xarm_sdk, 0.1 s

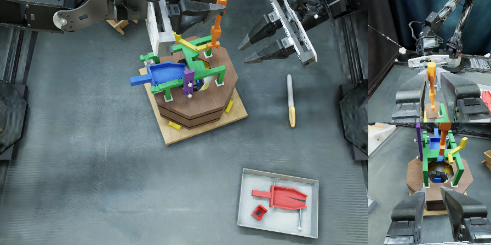R 86 -127 178, -30 86 -42, 95 32 -1, 23. L 82 -51 324, 19 -97 -14, -98 -20 2, 13. Camera -247 -8 722, 33 1 -94, 0 -100 0
right.set_servo_cartesian([86.2, -126.5, 178.1, -179.2, -65.3, 108.1])
right.set_gripper_position(314)
left.set_servo_cartesian([82.1, -51.4, 323.6, 172.1, -82.1, -70.7])
left.set_gripper_position(180)

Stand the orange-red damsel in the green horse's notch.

right.set_gripper_position(329)
left.set_servo_cartesian([87.6, -57.5, 310.7, 172.9, -81.5, -71.0])
left.set_gripper_position(0)
